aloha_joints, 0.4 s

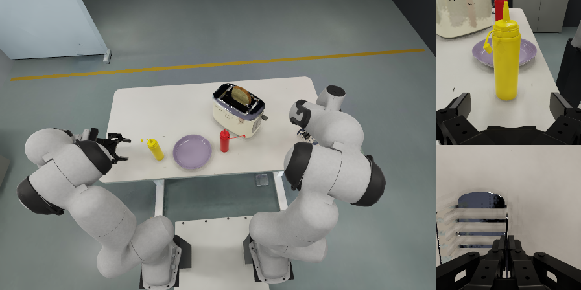R joints -23 6 -3 -129 0 135 70, 475 -488 55, 0 0 -100, -62 78 0, 2. L joints 29 20 13 -116 -47 78 105, 427 380 104, 0 -93 -37, -100 0 1, 85. Camera -82 -31 1036, 48 -1 -88, -5 -100 -2
[0.512, 0.346, 0.227, -2.031, -0.825, 1.368, 1.834, 1.00, -0.410, 0.107, -0.058, -2.258, 0.002, 2.360, 1.222, 0.03]

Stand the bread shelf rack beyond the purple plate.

[0.512, 0.346, 0.227, -2.031, -0.825, 1.368, 1.834, 1.00, -0.408, 0.033, -0.062, -2.216, 0.005, 2.242, 1.218, 0.00]
